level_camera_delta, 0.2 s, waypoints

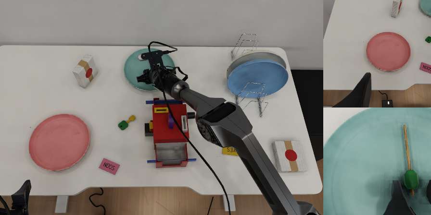R -16 836 564, -17 76 62, 97 0 26, 36. L -316 544 85, -3 66 75, 100 2 3, 100. Camera 854, 2 90 44, 100 -2 0

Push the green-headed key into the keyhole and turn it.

R501500500499501500501 L500500500
